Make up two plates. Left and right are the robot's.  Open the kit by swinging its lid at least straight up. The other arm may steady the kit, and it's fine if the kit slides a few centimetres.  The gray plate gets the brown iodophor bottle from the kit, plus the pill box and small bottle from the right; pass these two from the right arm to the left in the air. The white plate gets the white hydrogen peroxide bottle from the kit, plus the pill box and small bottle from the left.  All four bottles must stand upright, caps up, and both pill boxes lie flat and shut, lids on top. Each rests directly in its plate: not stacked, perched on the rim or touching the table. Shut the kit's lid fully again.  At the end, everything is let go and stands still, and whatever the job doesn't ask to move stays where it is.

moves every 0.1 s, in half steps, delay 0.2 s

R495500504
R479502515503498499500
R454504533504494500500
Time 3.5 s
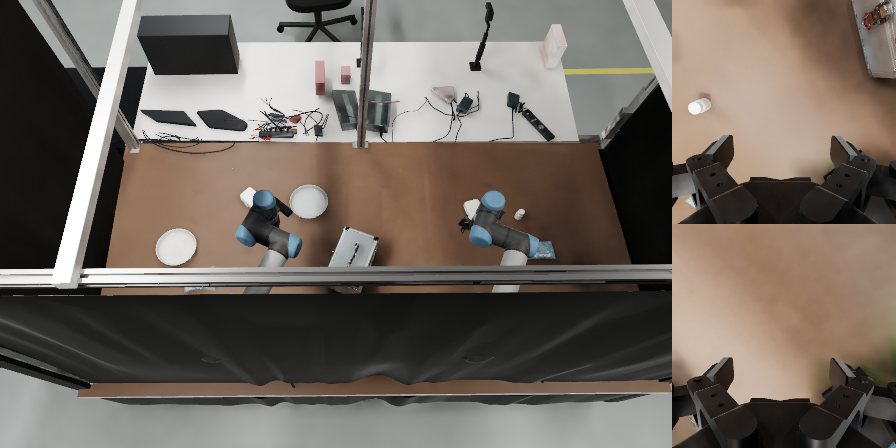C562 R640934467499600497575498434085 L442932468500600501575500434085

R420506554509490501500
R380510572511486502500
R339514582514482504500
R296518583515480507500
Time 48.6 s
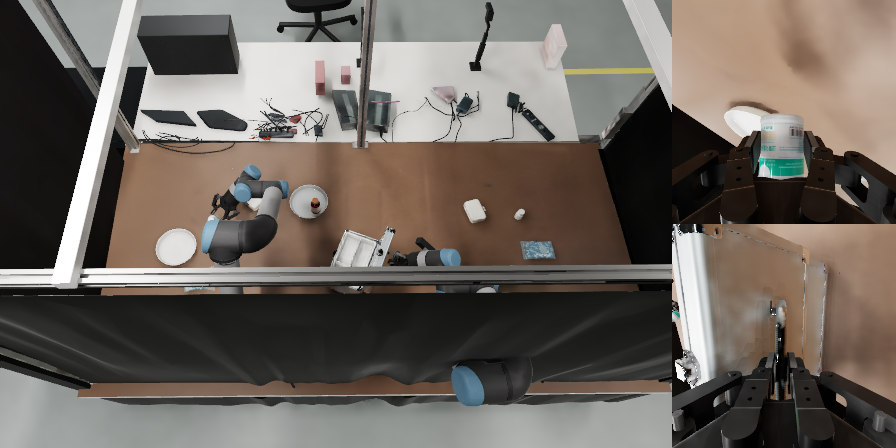C562 R559951449435572524568569474010 L360985513437563455575534443038

L310530378447486491490
L308532363446486485490
L324532363449486483490
L344530368454486483490
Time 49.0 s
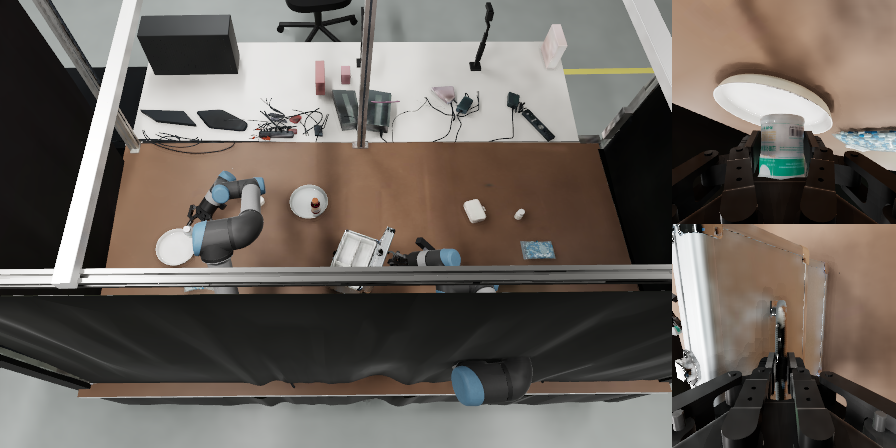C562 R559951449435572524568569474010 L335988499442553438579519442038

L375526390462488486490
L416520422474492489490
L451514451485496493490
L473510472491498495490
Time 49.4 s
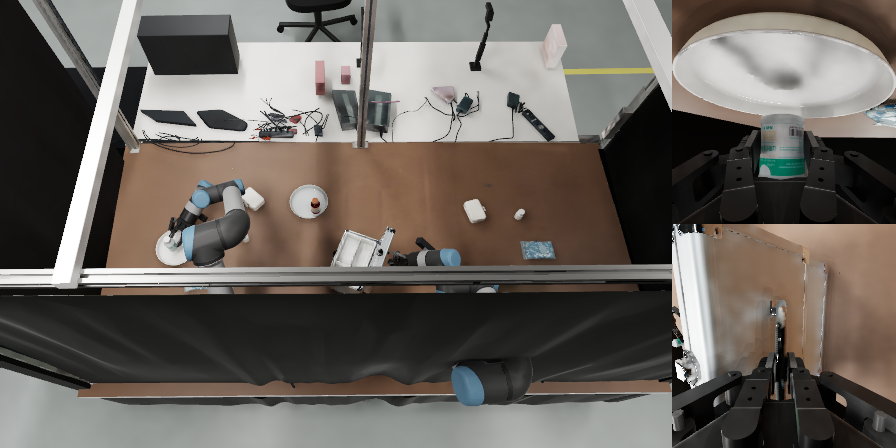C562 R559951449435572524568569474010 L318991485448544427583504444038

L487506483
L493506489
L495506492
L497506493
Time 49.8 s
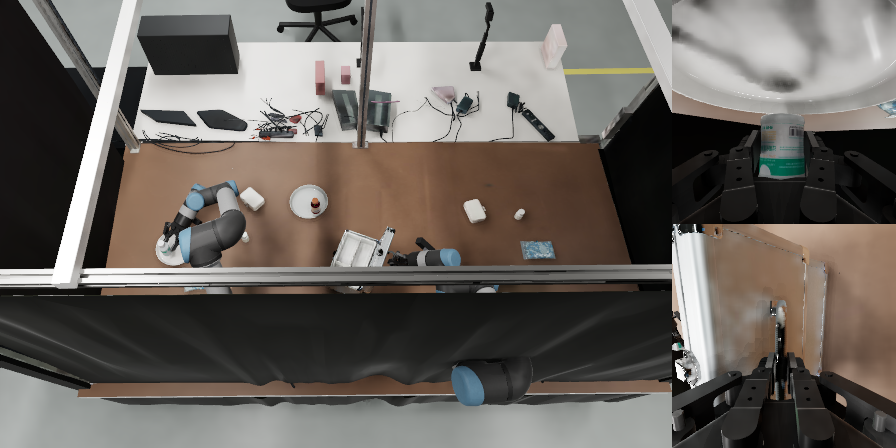C562 R559951449435572524568569474010 L315991482449543425583501444038

L497506493
L497504493
L497504493
L499504494
L499504494
L499504494
L498504496
L499504497
L499502497
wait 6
L499510497
L500518500
L500530500
L500538500
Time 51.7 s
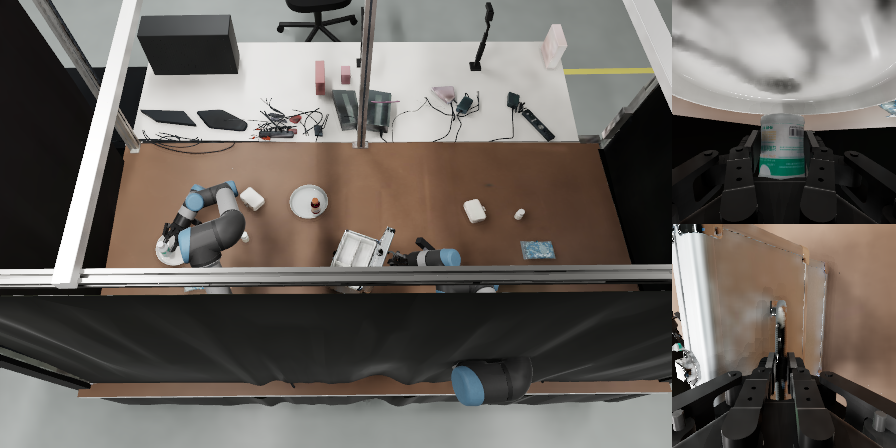C562 R559951449435572524568569474010 L315992481450542425583500445038

L501546498
L501540498
L501534498
L501530498
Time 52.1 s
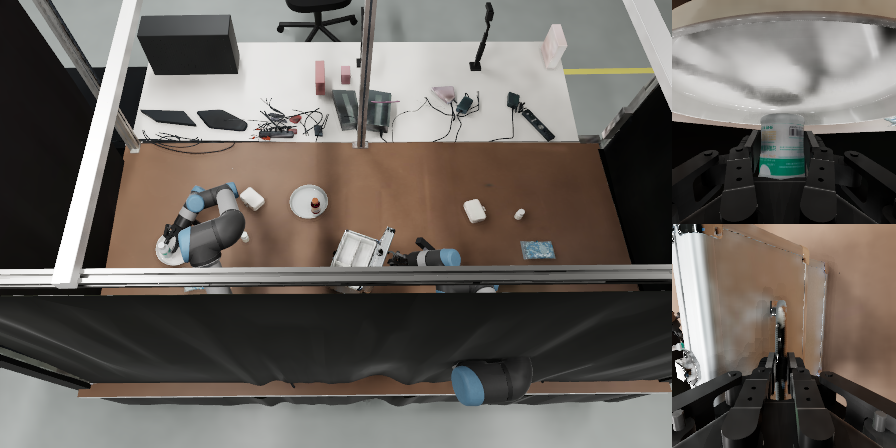C562 R559951449435572524568569474010 L314996482450543425583500445038

L501522498500500500520
L501516498500500500520
L501510498500500500520
L501506498500500500520
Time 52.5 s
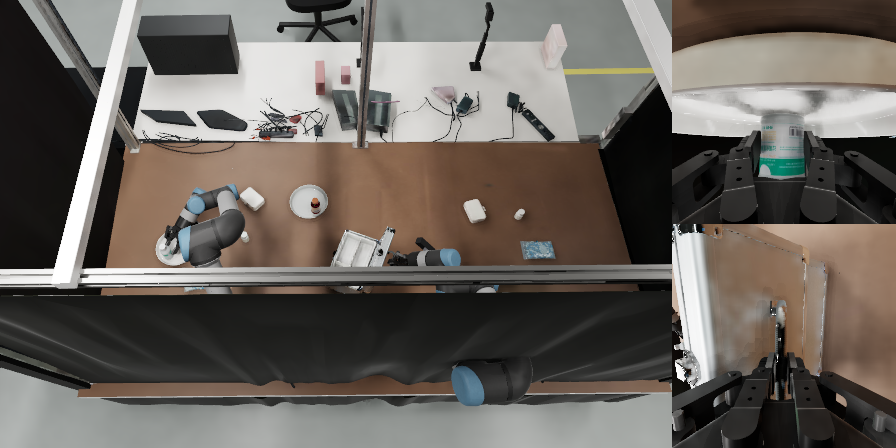C562 R559951449435572524568569474010 L314999482450543425583500445038

L502504497500500500518
L502502497
hold
hold
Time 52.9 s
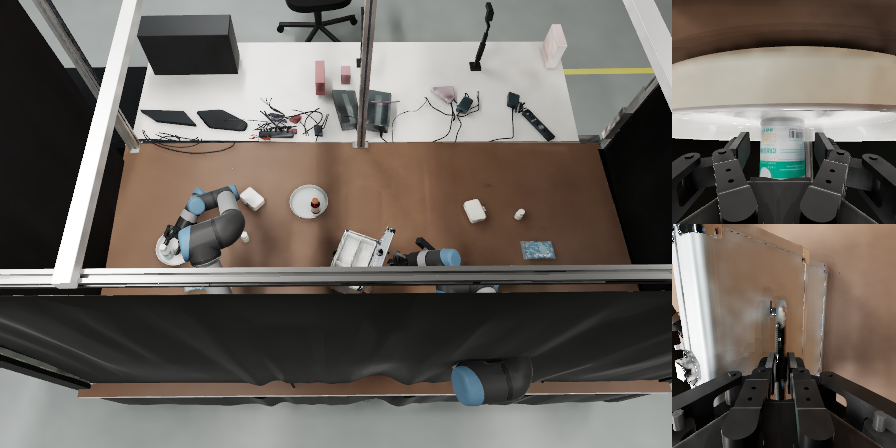C562 R559951449435572524568569474010 L314999481450543425583500445058

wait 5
L504474509
L510452518
L515416521503498502500
L518388525
L537376535515494509500
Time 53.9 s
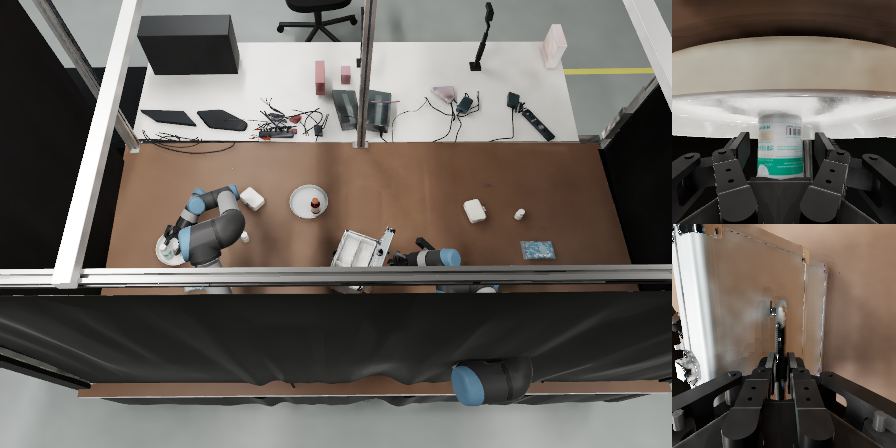C562 R559951449435572524568569474010 L315997482450542424583499445058

L553370544525490513500
L567374551533488518500
L578378557537486520500
L568400549533488518527
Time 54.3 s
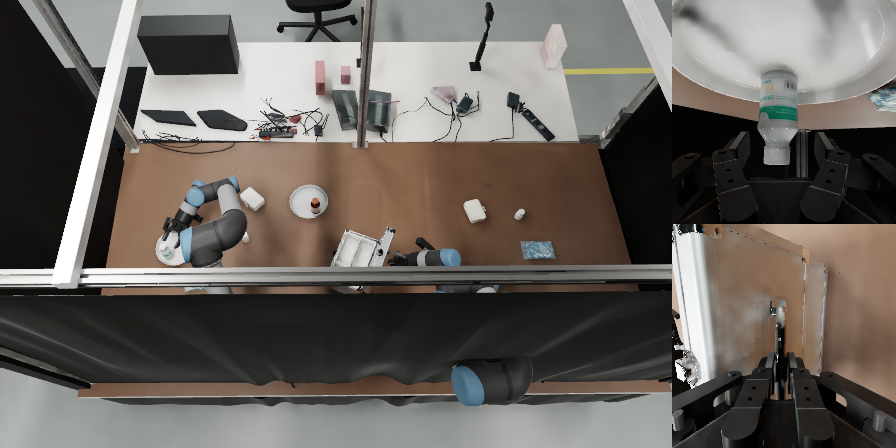C562 R559951449435572524568569474010 L320983485451545426585506447058

L558418543528490515527
L540444530520492510527
L525464520513496506527
L513480513508498502518
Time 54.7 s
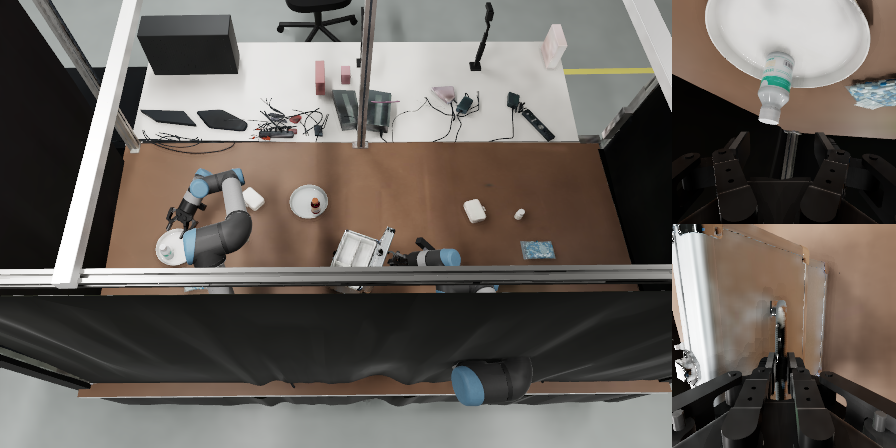C562 R559951449435572524568569474010 L327973490451551429586518453062

L506488509
L505492508
L503494507
L503496507
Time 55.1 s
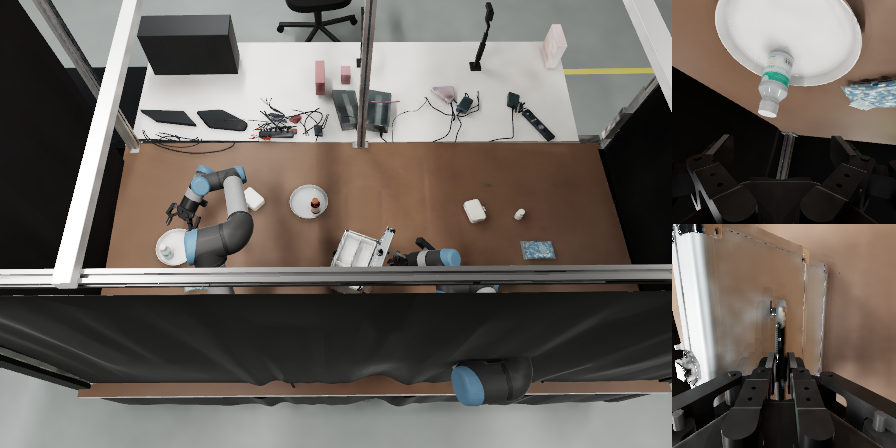C562 R559951449435572524568569474010 L329970492451553430587521455085

L501496506
L501496506
L502496504
L501498503
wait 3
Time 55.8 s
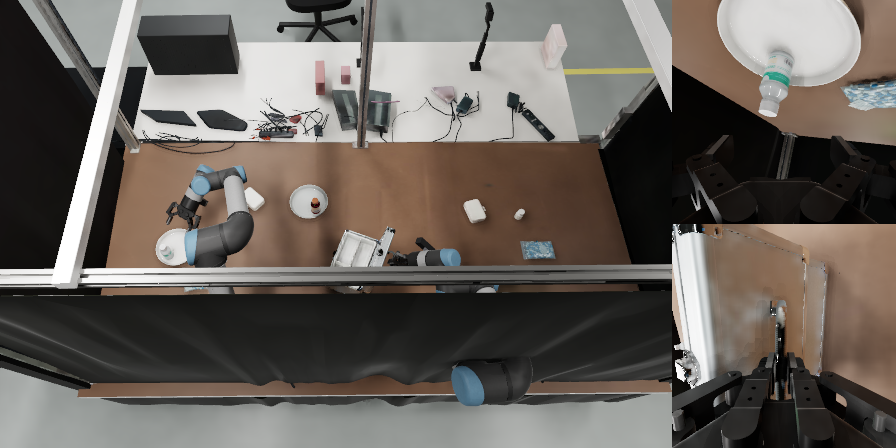C562 R559951449435572524568569474010 L329969492451553431587521455085

hold
R488488504499500494490
R478476510496500491490
R468472513496500488490
R462472516495500485490
R458474519497500486490
R457474520497500486490
R460478520497500489490
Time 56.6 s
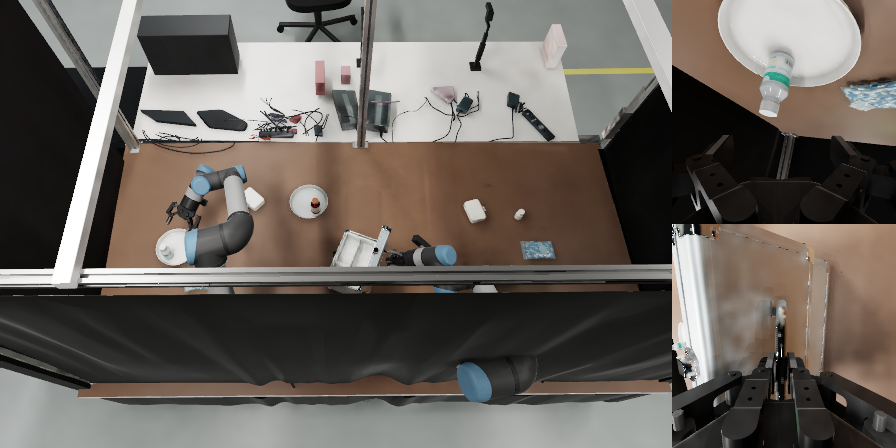C562 R556948450439576522571565473010 L329969492451553431587521455085

R460482520497500489490
R458486519497502489490
R457488520497502489490
R454488521498502487490
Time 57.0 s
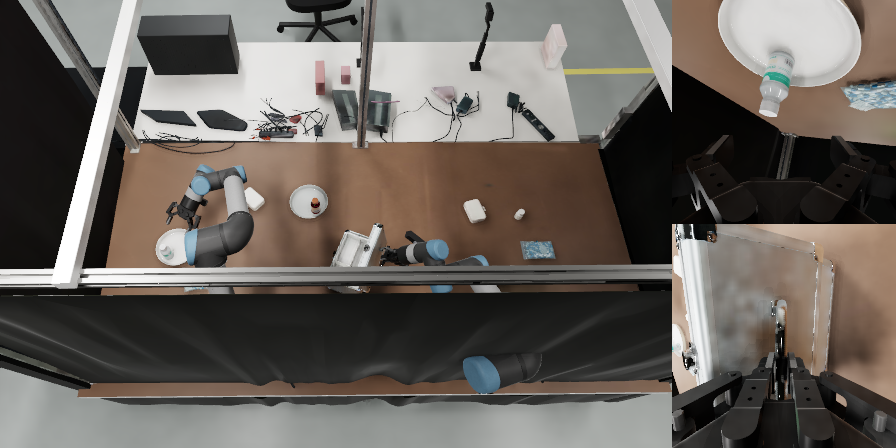C562 R551946451443580521574560472010 L329969492451553431587521455085

R458490519497500489490
R458494519497500489490
R458498519497500489490
R457500520496500488490
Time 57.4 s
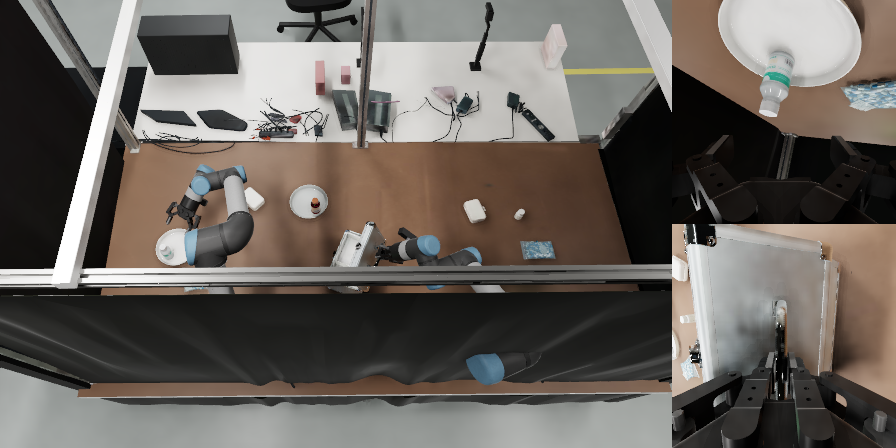C562 R546945453447583520577556470010 L329969492451553431587521455085

R455502519496500488490
R461502518497500489490
R461506518497500489490
R461510518497500489490
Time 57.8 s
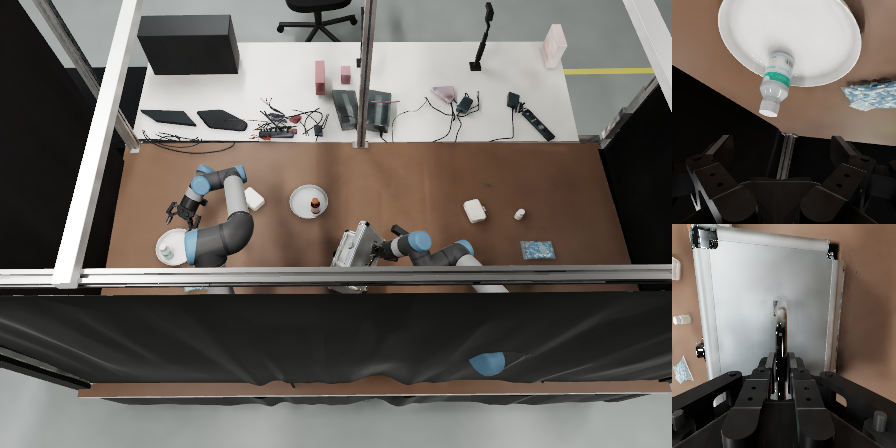C562 R541946455451585518580552469010 L329969492451553431587521455085

R458512519496500488490
R458514519497500486490
R462514516496500488490
R464518516496500488490
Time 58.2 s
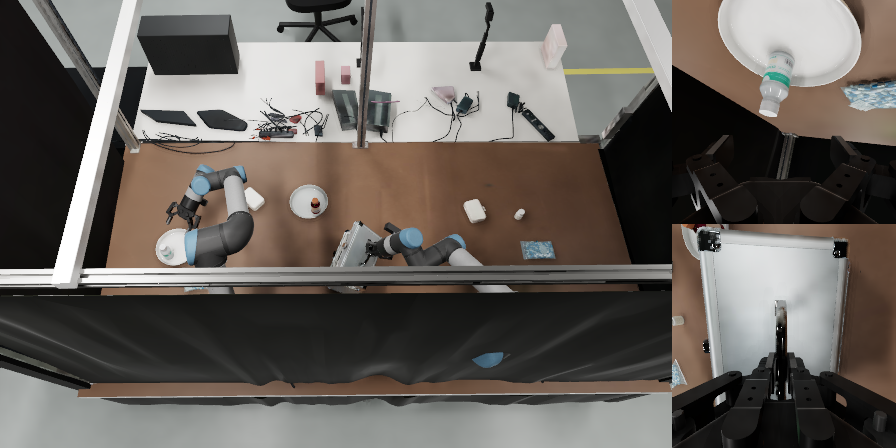C562 R536947457455588517582548469010 L329969492451553431587521455085

R464520516496500488490
R464524516496500488490
R463526517497500486490
R471520513497500489490
